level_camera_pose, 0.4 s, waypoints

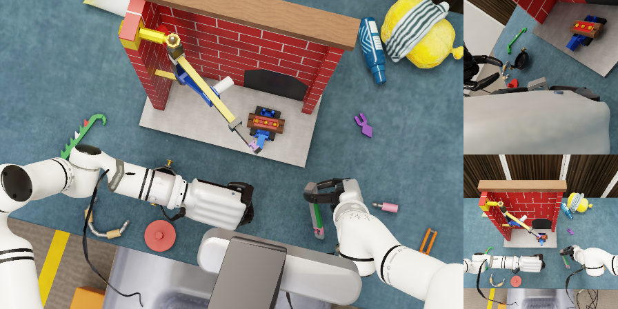R 154 1219 144, -82 51 26, 57 70 44, 25, tips -13 77 128, -11 125 134, -17 90 80, -35 89 75, -54 94 72. L 16 1208 133, 37 90 22, 81 -20 -55, 30, tips 20 70 130, 23 121 135, 24 86 78, 40 87 71, 58 93 65. Camera 1360, 0 98 18, 100 0 0
R539805286418551526557570544025t500500500i500500500m500500500r500500500l500500500 L504802283537590522581480445030t500500500i500500500m500500500r500500500l500500500

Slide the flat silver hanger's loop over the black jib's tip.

R518802295416527548540590519000 L505804283538590521581479446036
